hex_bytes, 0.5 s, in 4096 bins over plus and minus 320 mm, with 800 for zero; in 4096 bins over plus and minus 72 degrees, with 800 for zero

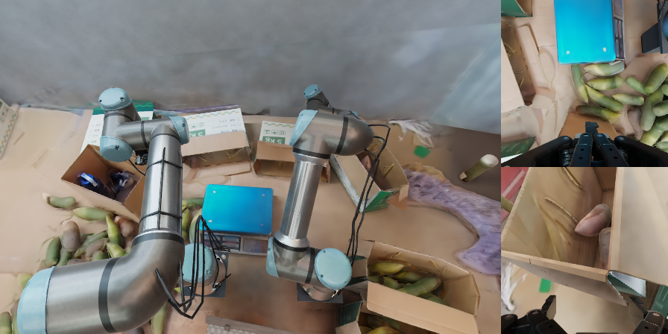R 460 1086 848, 61 77 -17, -76 51 -41, 88. L -365 819 516, 0 100 0, -15 0 -99, 1. Camera 1272, -1 86 51, 100 1 0

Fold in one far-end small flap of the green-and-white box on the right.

7DC7D47B5800800800000800800800800800800FF7
